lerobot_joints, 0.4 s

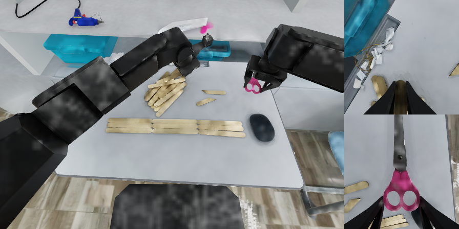R joints -62 41 76 -97 -79 -77 79, 558 -249 65, 0 0 -100, -39 -92 0, 52. L joints 51 -8 -57 70 36 -13 -69, 656 -37 45, 35 -28 -89, -84 -51 -17, 15. Torso joints 160. Base. Camera 217 26 461, 50 0 -86, 0 -100 0
{"right_j1.pos": -61.7, "right_j2.pos": 41.1, "right_j3.pos": 76.1, "right_j4.pos": -97.1, "right_j5.pos": -79.5, "right_j6.pos": -76.6, "right_j7.pos": 78.7, "right_grip.pos": 52, "left_j1.pos": 51.3, "left_j2.pos": -8.1, "left_j3.pos": -57.1, "left_j4.pos": 69.9, "left_j5.pos": 36.2, "left_j6.pos": -12.6, "left_j7.pos": -69.4, "left_grip.pos": 15, "t1.pos": 160.0, "forward.pos": 0.0, "left.pos": 0.0, "turn_left.pos": 0.0}

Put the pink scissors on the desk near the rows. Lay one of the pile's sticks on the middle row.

{"right_j1.pos": -61.7, "right_j2.pos": 41.3, "right_j3.pos": 76.1, "right_j4.pos": -97.2, "right_j5.pos": -79.5, "right_j6.pos": -76.6, "right_j7.pos": 78.7, "right_grip.pos": 11, "left_j1.pos": 51.6, "left_j2.pos": -8.2, "left_j3.pos": -56.9, "left_j4.pos": 69.9, "left_j5.pos": 36.2, "left_j6.pos": -12.5, "left_j7.pos": -69.4, "left_grip.pos": 10, "t1.pos": 160.0, "forward.pos": -0.1, "left.pos": 0.0, "turn_left.pos": 0.0}
